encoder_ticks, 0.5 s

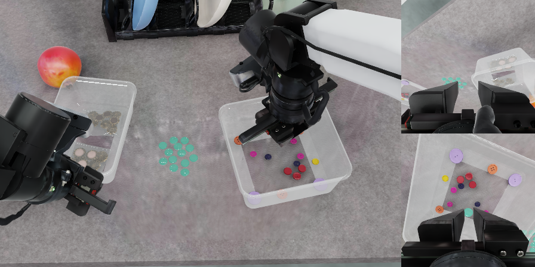R joints 32 108 77 -59 2 -1, 292 -122 65, 3 -2 -100, -54 84 -3, 13. L joints -36 56 39 -45 -3 -3, 198 167 112, 40 -25 -88, 52 85 0, 29. Camera -116 -11 717, 54 3 -84, 0 -100 -3
2414,3274,2928,1372,2067,2040,13,1638,2684,2497,1535,2013,2011,29

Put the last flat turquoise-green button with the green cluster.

2438,3270,3030,1258,2066,2066,5,1638,2684,2497,1535,2013,2011,29
